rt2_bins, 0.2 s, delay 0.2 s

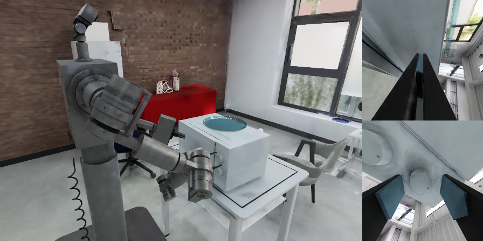R 490 -241 188, 100 -1 1, 0 59 80, 53. L 448 -11 234, 83 -44 -34, 30 -17 94, 0. Base. Camera -107 -892 705, 49 80 -34, 85 -53 0

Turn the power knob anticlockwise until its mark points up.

0 122 129 134 128 128 128 89 128 128 128 128 128 128 255 128 128 128
